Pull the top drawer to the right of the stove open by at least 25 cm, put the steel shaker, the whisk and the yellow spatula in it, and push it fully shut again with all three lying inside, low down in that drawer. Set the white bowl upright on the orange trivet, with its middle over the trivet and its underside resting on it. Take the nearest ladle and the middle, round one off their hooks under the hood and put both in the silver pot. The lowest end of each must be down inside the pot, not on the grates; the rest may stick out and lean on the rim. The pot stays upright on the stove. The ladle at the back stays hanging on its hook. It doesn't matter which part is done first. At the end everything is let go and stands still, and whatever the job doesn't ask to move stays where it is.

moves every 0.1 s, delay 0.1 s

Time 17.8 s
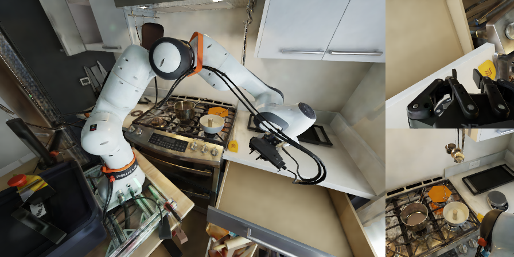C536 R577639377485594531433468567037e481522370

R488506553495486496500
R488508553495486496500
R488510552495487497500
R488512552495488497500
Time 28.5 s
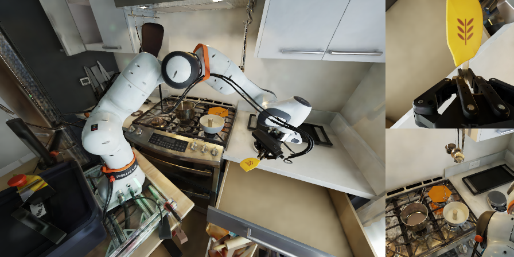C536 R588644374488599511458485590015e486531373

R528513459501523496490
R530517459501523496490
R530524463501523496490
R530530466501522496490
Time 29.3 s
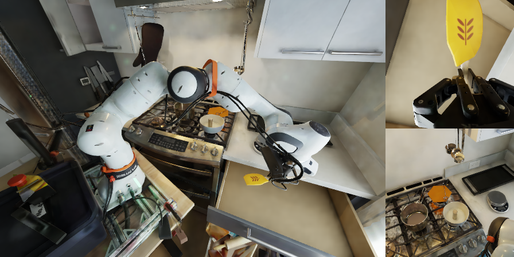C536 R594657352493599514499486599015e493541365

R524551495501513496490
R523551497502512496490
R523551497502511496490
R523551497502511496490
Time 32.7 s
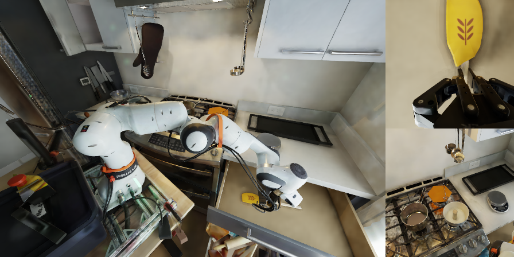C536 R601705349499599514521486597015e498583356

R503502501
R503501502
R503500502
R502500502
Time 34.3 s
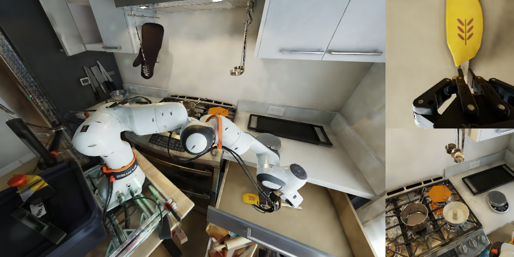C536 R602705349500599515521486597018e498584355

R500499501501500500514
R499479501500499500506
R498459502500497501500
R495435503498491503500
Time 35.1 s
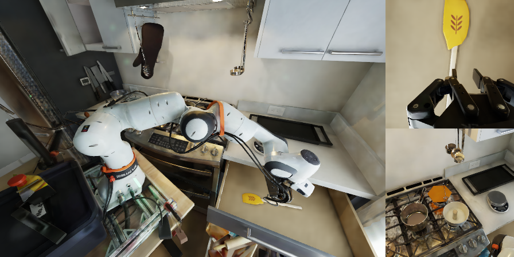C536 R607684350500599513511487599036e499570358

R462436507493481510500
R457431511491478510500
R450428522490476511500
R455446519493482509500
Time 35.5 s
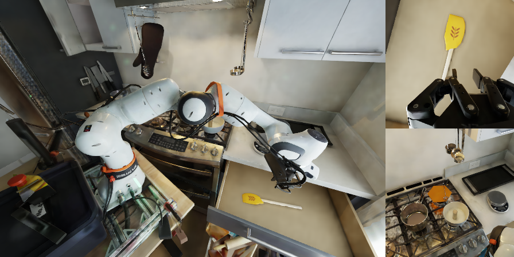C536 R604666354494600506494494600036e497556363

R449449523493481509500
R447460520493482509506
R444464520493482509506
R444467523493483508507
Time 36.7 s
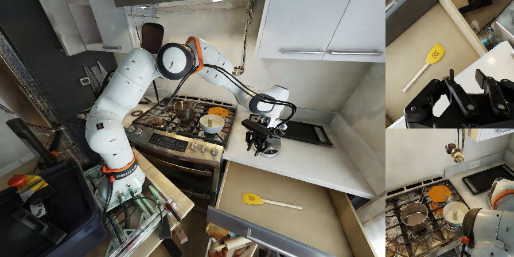C536 R576639383483597483448506585049e479525382

R449471521494484507500
R449471520494484506500
R450471520494484506500
R450472520494484506500
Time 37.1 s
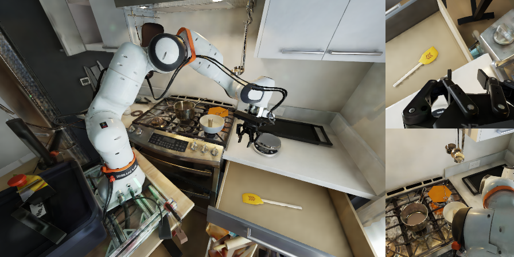C536 R566633392482595475436508576053e472519386

R450472521494484507500
R451473522494484507506
R453474522494484506506
R455476523494484506506
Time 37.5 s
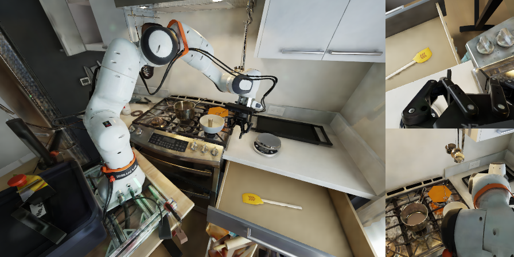C536 R556627402483593468425509566057e465514388

R456477523494483506500
R458479524494483506500
R460481525493483506500
R463484527493483506500
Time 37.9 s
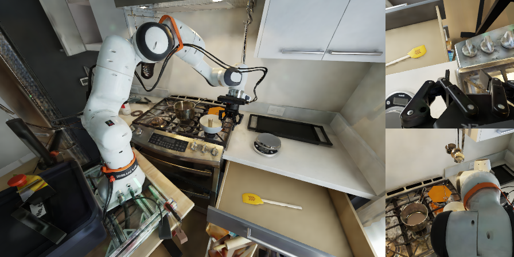C536 R547622414484591462416508553061e460512391

R466486528493483506500
R471488530493483506500
R476489532492483505500
R481492534492483505500
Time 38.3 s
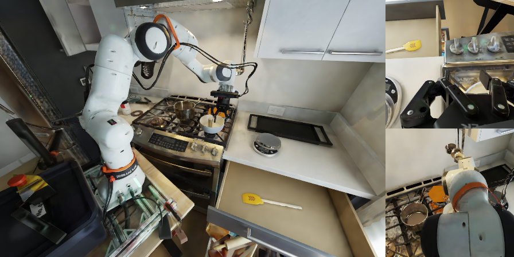C536 R537620426487589456408506539061e456512394

R485497536491483505500
R488501537491484505500
R491503535491485504500
R495502524492488503500
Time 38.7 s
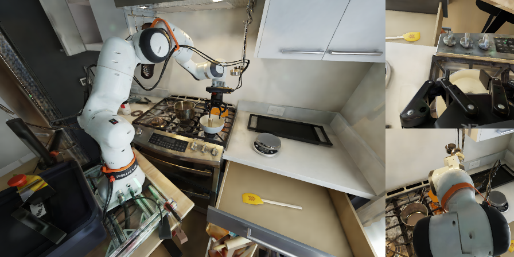C536 R531619439491586451403503524061e455515399

R497500520493489503500
R498498516493491502500
R498496514493491502500
R498496512494492502500
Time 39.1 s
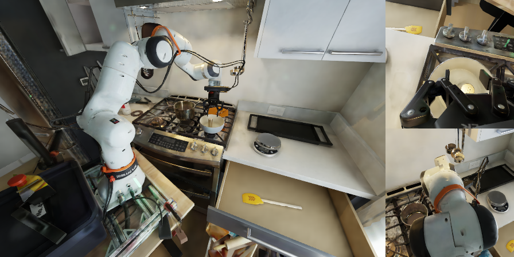C536 R529621447493585447401502515061e455520405

R498496509494493502500
R499496506494494501500
R499496504494495501500
R499496503495495501500
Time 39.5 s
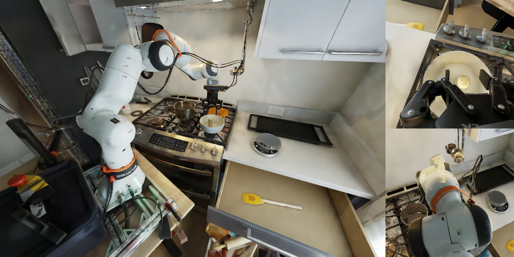C536 R528622452495584445400500510061e456524407

R498496504495495501500
R498496503495495501500
R498495502495495501500
R499495499495496500500
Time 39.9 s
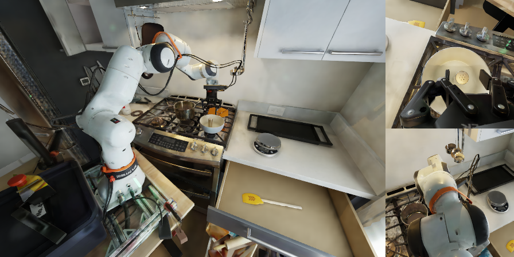C536 R528622455496583445400500507061e456526409

R500495496495497500500
R500495494495498500500
R500494494495498500500
R500494494496498500500
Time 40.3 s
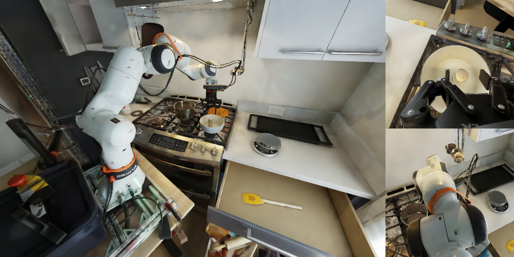C536 R527622456496583444400500506061e456527410

R500494494496498500500
R500494493496498500500
R499494493496498500500
R499494493496498500500
R499494493496498500500
R499494493496498500500
R499494493496498500500
R499495494496498500500
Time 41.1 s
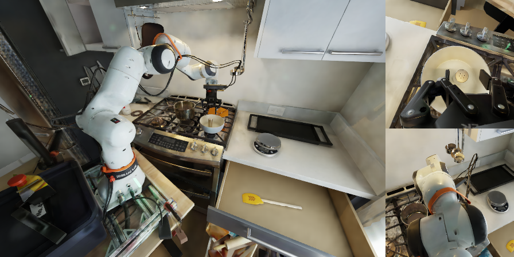C536 R528622455497582443400500505061e456527410

R499496497
R500497498
R501498499
R501499499
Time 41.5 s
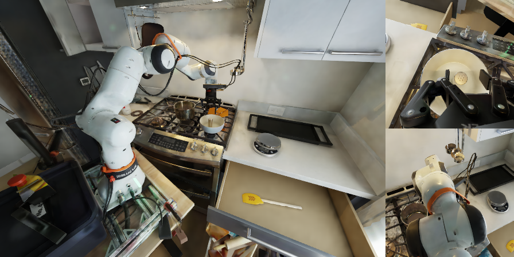C536 R527621454497581441400500504061e455527410

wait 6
R501513500
R500523500
R500528501
R501530502
R502528504
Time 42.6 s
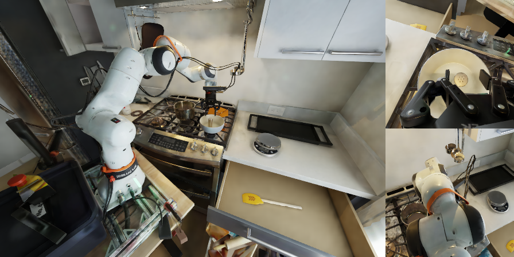C536 R527625453497579439400499503061e456529411

R502524504503501499500
R502520505503501498500
R501516505503501498500
R501515504503502498500
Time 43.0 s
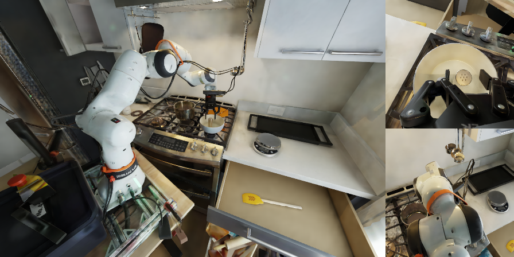C536 R527632453497579439400498502061e457532413

R500514504503502498500
R500514504503502498500
R500514504503502498500
R500512504503502498500
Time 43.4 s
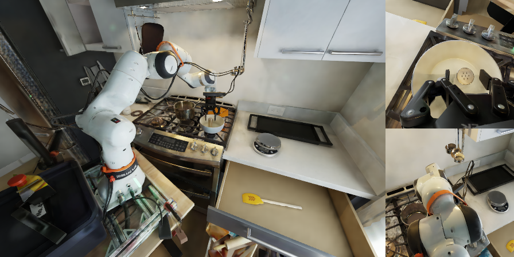C536 R527634453498579439400498502061e457533413

R499509504503503498500
R499507504503503498460
R499505504503503498460
R499505504503502499460
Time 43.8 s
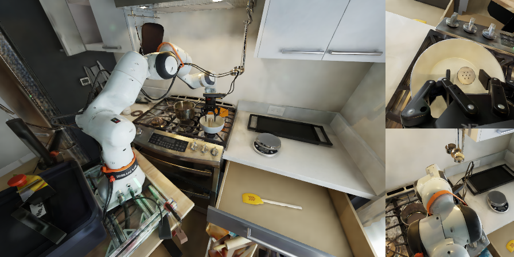C536 R527636453498579439400499502054e457534413

R499505504503502499460
R499505504503502499460
R499505504503502499468
R499505504503502499468
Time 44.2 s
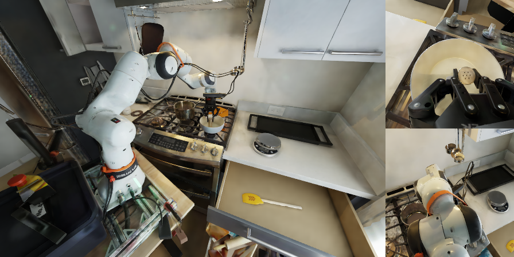C536 R527636453498579439400499502032e457534413

R499505504503502499468
R499505504503502499490
R499505504503502499490
R499505504503501499490
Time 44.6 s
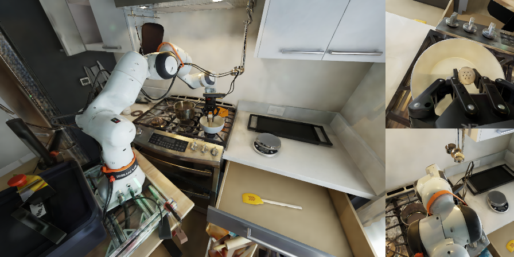C536 R527636454498579439400499503032e457534413

R499505504503501500490
R499505503503501500490
R499505503503501500490
R499505503503501500490
R499505503503501500490
R498505503503501500490
R498505503503501500490
R498505502503501500490
R498505502
R499485499
R500465497
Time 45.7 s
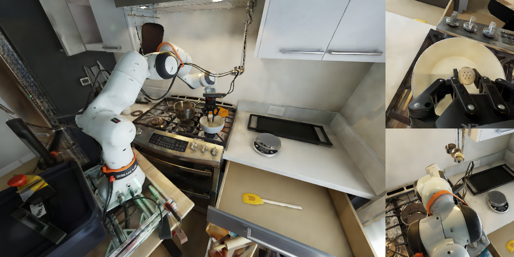C536 R528636454498579439400500503032e457533413

R502443490503501500490
R503424483504502501490
R506430469506502501490
R508445457509501501490
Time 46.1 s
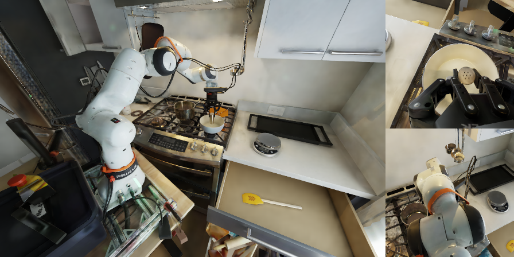C536 R530624455499582443400502505032e456528410

R509468446512501501490
R509487442515500501490
R506497440516500500490
R503501442517500500490
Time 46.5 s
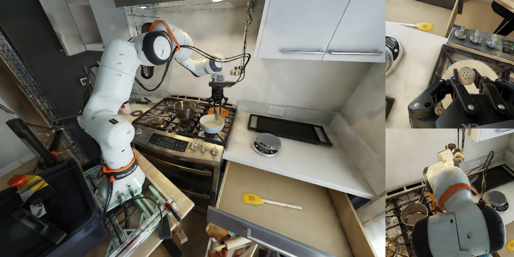C536 R538614443500588453400504507032e455515399

R500502444518500501490
R498501447519500501490
R499502449520501501490
R500503450520501500490
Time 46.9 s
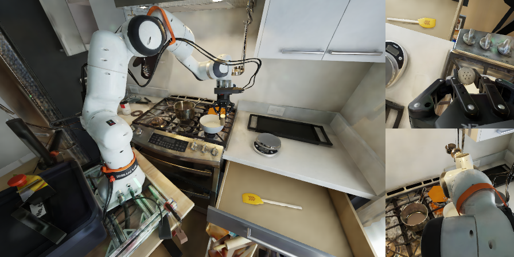C536 R544616428501594466401505509032e453506387

R501506452520501500490
R502507453519500499490
R503510455519500499490
R504511457518500499490
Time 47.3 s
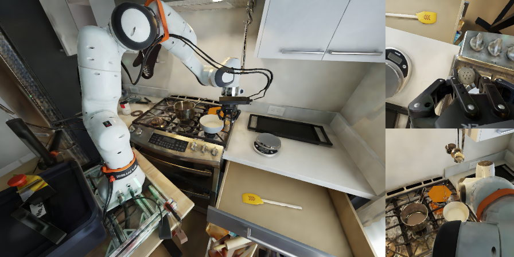C536 R548619414502599483401505513032e451500378

R505513458518500499490
R507513459517500498490
R508515460517500498490
R508516461517500497490
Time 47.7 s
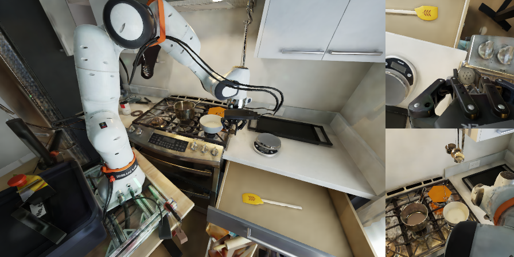C536 R553625402504600499401504515032e452499372

R510517462516500497490
R511519463516499497490
R513522464515499497490
R515524465515499497490
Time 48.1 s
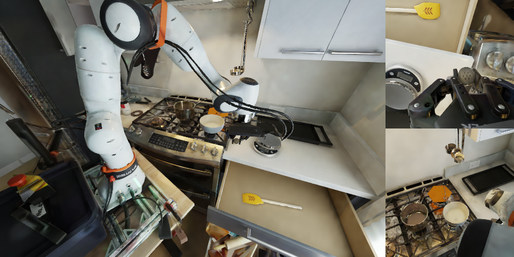C536 R557630389506599515402503518032e456500368

R516527466516500497490
R517528468516500496490
R518531472517500496490
R520533475517500496490
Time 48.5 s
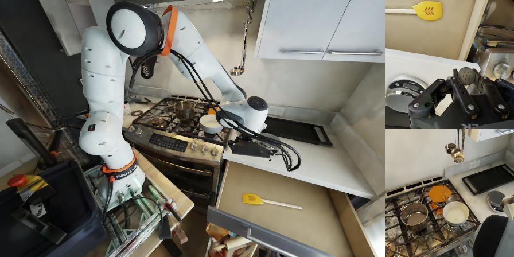C536 R560638378508595530402502520032e463503364

R519538480518500496490
R517541485519500496490
R514543493519499496490
R513544498519499496490
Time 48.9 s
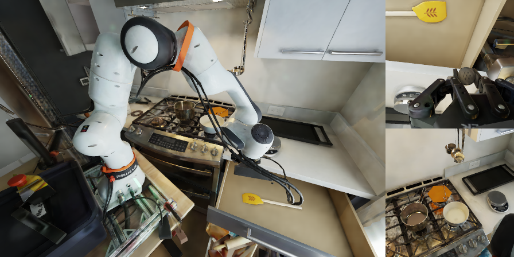C536 R563650370512589543403502523032e473510358

R511545503519500496490
R511545506519500495490
R510545507519500495490
R510544507519500495490
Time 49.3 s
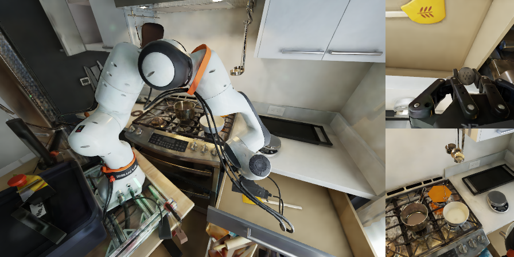C536 R563665369514581556403499525032e482520351

R511544506516500495490
R512544505512500495490
R512544505508500495490
R512543506506500496490
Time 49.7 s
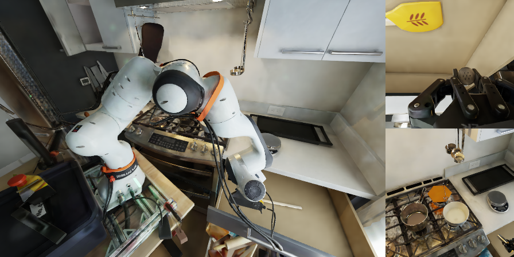C536 R563680369515574565403498525032e490533345

R511529506505499496490
R511526505504499496490
R511522503503500496490
R511520502503500496490
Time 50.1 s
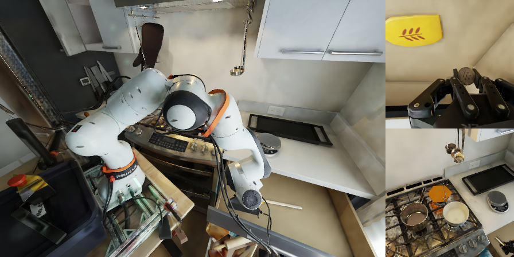C536 R563692370515573567403497525032e494543343

R510517501503500496490e505521486
R509515501503500496490e504519486
R508513500502500496490
R507511499502500496490
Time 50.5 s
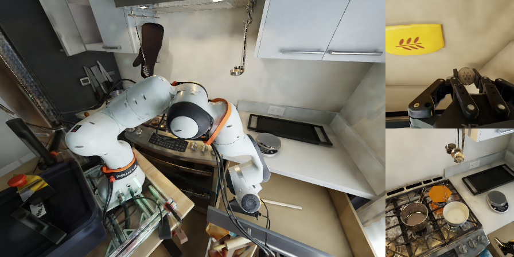C536 R564698371515572567403497525032e496548342

R506509499501500496490
R506508500501499496490
R506507500501499497490
R506507501501499497490
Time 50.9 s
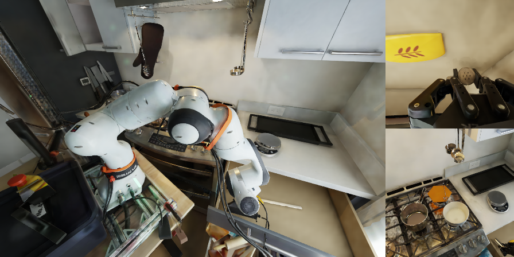C536 R564701370516572568403497525032e497552341

R505505500501500497490e500508487
R505503500501499497490e499506487
R504500500501499497490
R504498499501499497490
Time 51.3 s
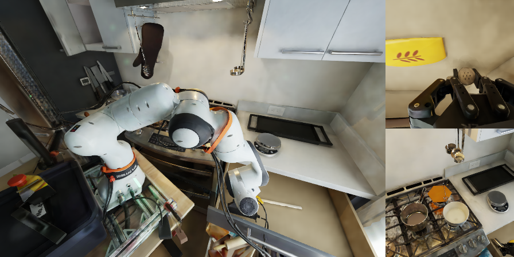C536 R565703371517572568403498526032e497554340

R503498498501499497490
R502498499501498497490
R502498500501498497490
R502498500501498497490
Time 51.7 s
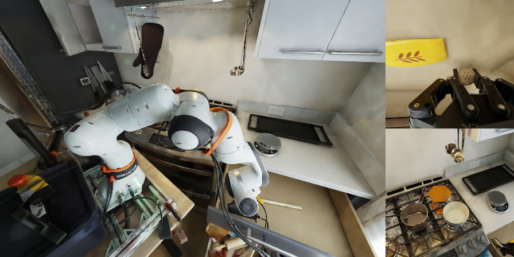C536 R565703370517572568404498527032e497554339

R502498500501498498490
R502498499501498498490
R502498499501498498490
R502498499501498498490
R501498500
R501498500
R501498500
R501498500
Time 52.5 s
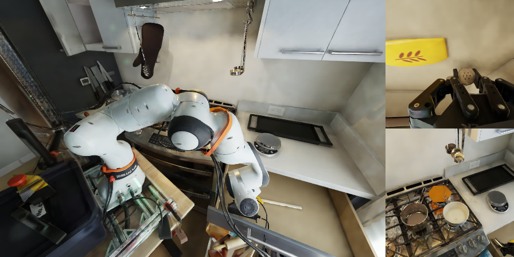C536 R565703370517572568403498526032e497554338

R501498500
R501498500
hold
hold
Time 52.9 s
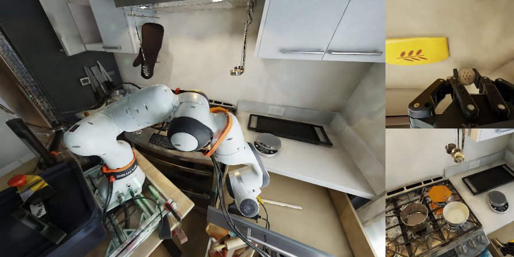C536 R566703370517571568403499525032e497554338

hold
hold
hold
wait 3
R500500500500500500523
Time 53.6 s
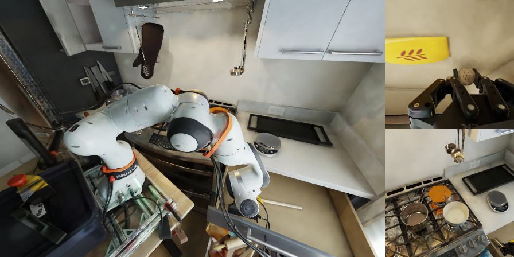C536 R566703370517571568403500525032e497554337

R500499500500500500523
R500499500500500500523
R499498500500500500516
R498479496500500500508
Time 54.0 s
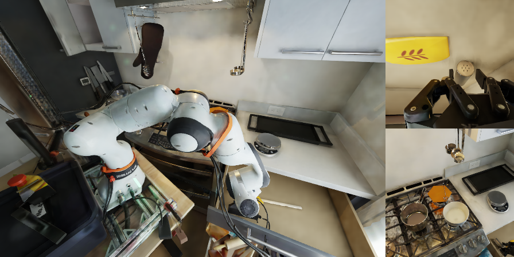C536 R566703370518571568403500525051e497554337

R498459493
R497435494499502501500e481441496
R494416496497504502500e473424501
R489430498498504503500
